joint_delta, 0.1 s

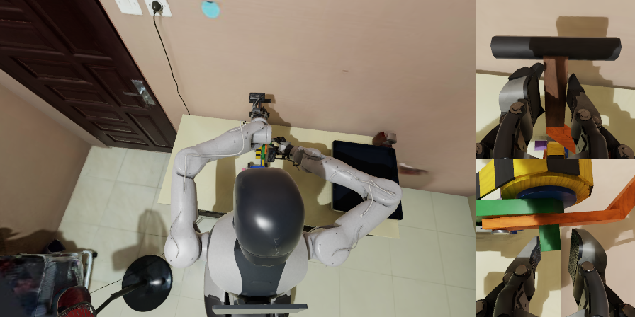R joints 18 -32 -34 -107 -59 -1 3, 508 -116 159, 60 65 -47, 67 -9 73, 30. L joints -19 -86 15 -71 -38 57 -6, 640 -50 273, 85 -8 -53, -6 -100 5, 23. Camera 26 56 1227, 34 1 -94, -1 -100 -1

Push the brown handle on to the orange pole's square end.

R509525495482491491499503 L501499502501498498494477
